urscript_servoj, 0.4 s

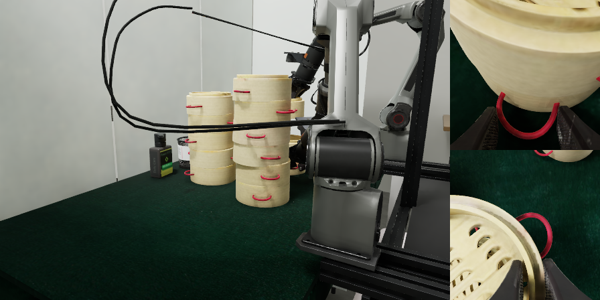R joints 20 73 -54 -17 51 32, 301 -253 215, 48 -6 -88, -8 -100 2, 14. L joints -71 122 -56 -59 -26 36, 227 -108 32, 57 -46 -69, -64 -77 -2, 41. Camera -106 773 289, 53 -82 -22, -84 -54 0
servoj([0.3464, 1.2782, -0.9405, -0.2958, 0.8830, 0.5531]) # right
rq_move(219) # right
servoj([-1.2353, 2.1227, -0.9836, -1.0308, -0.4460, 0.6245]) # left
rq_move(149) # left

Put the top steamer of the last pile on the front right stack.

servoj([0.4523, 1.1654, -0.7833, -0.3159, 0.7955, 0.4057]) # right
rq_move(255) # right
rq_move(255) # left
